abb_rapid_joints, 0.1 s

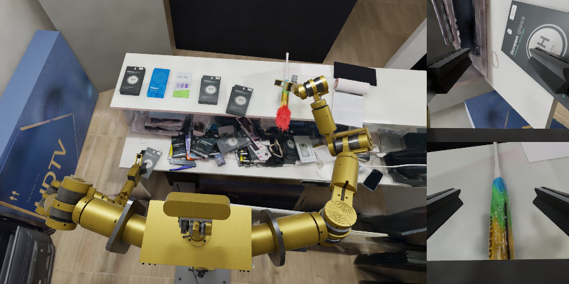R joints -18 53 52 -70 30 85 34, 782 -407 408, 71 -11 -70, -15 -99 0, 91. L joints 73 45 7 -104 42 83 -33, 433 389 75, 85 -2 -53, -53 0 -85, 76. Camera -142 -37 1464, 45 1 -89, 7 -100 2
T_ROB_R: MoveAbsJ [-17.5,52.6,51.9,-70.0,29.8,84.5,34.1], vmax, fine, tool0;
T_ROB_R: g_MoveTo 90.9;
T_ROB_L: MoveAbsJ [72.8,45.1,7.2,-103.5,42.5,82.8,-32.8], vmax, fine, tool0;
T_ROB_L: g_MoveTo 76.5;

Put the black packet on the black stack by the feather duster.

T_ROB_R: MoveAbsJ [-18.4,52.8,51.9,-69.0,29.5,83.0,34.0], vmax, fine, tool0;
T_ROB_R: g_MoveTo 90.2;
T_ROB_L: MoveAbsJ [75.3,42.3,9.3,-101.4,48.9,81.2,-37.4], vmax, fine, tool0;
T_ROB_L: g_MoveTo 71.4;
